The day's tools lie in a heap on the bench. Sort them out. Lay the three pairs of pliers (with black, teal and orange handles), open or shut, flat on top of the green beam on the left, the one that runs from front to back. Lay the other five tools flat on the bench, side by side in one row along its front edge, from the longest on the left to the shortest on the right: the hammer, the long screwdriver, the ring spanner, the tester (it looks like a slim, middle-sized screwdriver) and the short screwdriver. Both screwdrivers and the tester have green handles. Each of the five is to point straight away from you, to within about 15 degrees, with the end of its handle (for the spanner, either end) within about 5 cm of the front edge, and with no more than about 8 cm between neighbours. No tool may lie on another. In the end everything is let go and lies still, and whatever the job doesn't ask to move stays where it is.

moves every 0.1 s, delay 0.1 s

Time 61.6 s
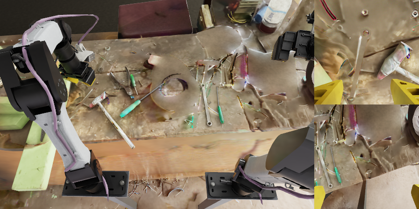C559 R585607342513589543596499473094 L423659366503600497594496466052

L566501474504523502494
L566501474504523502495
L566502473504522502500
L562505476504520502500
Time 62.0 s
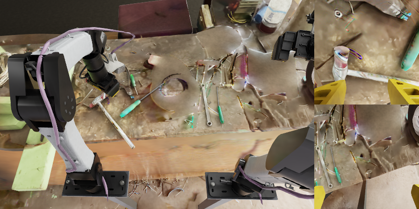C559 R585607342513589543596499473094 L447661356500600497580498440045

L559508479504518501500
L539513492503510501500
L521517504504503500500
L505513508503497500500
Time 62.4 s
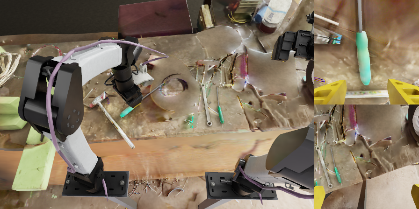C559 R585607342513589543596499473094 L466664350499600498563499423045

L499511506502496500500
L497506501501497500500
L497503499501497500500
L496503498500497500500
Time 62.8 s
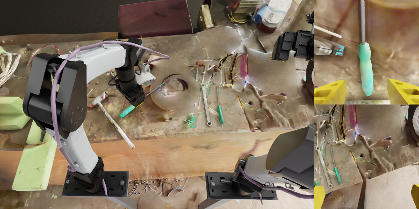C559 R585607342513589543596499473094 L467666352499600500564501423045

L496503497500497500500
L497502498
L497501499
L498499501
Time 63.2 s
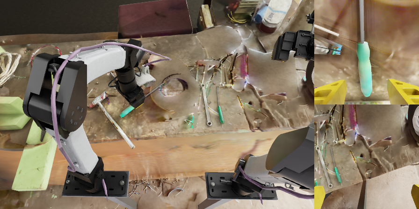C559 R585607342513589543596499473094 L467668351498600499565501424045

L498498501
L499498500
L500498500
L500497500
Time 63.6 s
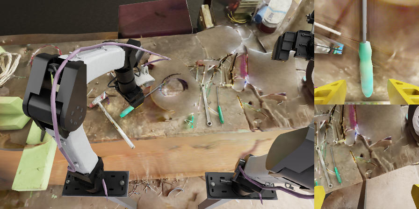C559 R585607342513589543596499473094 L466668351498600500566501425045

L500497501
L500497500
hold
hold
